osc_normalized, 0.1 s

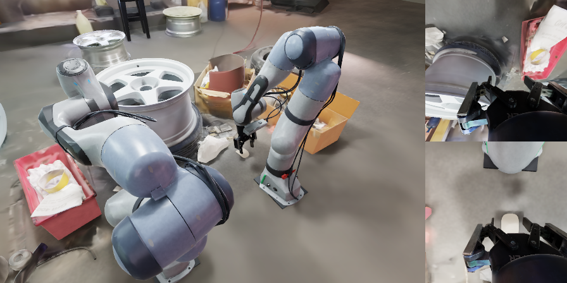R 221 -295 36, -30 -4 -95, -10 99 -1, 79. L 347 354 376, 44 0 -90, 0 100 0, 88. Camera -443 348 922, 63 -39 -67, -53 -85 0

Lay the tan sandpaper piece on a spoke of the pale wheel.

[0.004, 0.007, -0.018, 0.000, 0.000, 0.000, -0.80, 0.000, 0.000, 0.000, 0.000, 0.000, 0.000, -1.00]
